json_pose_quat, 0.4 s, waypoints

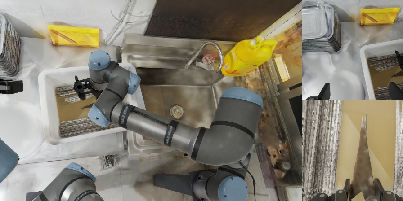R 440 155 36, -20 -3 -98, 95 25 -21, 39. L 375 424 416, 47 0 -88, -1 -100 -1, 88. Camera 146 196 955, 30 -30 -91, -10 -95 28
{"right": {"position": [0.440, 0.155, 0.036], "rotation": [0.071, -0.608, -0.787, 0.076], "gripper": 0.039}, "left": {"position": [0.375, 0.424, 0.416], "rotation": [0.004, -0.970, 0.007, -0.242], "gripper": 0.088}}

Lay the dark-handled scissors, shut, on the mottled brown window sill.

{"right": {"position": [0.434, 0.145, 0.158], "rotation": [0.008, -0.611, -0.791, 0.010], "gripper": 0.000}}
